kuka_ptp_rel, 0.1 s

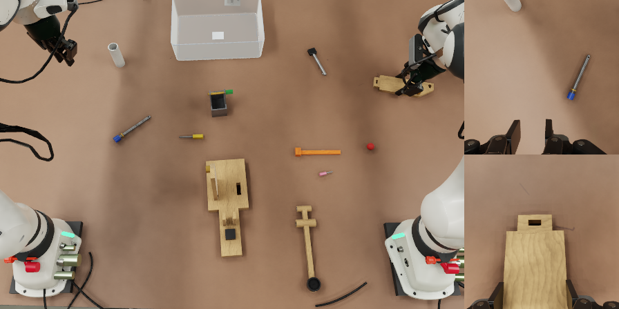R joints 8 36 -21 -116 57 135 -135, 565 -593 9, 8 41 -91, 98 -19 0, 65. L joints -41 -25 25 -136 12 114 5, 426 446 332, 0 -1 -100, -42 -91 0, 30. Camera -239 -15 1154, 42 1 -91, 0 -100 -1

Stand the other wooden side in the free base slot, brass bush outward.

R: PTP_REL {A1 0.11, A2 -0.47, A3 -0.19, A4 -0.09, A5 -0.39, A6 -0.45, A7 0.56}
R: GRIP(25.8)
L: GRIP(29.7)
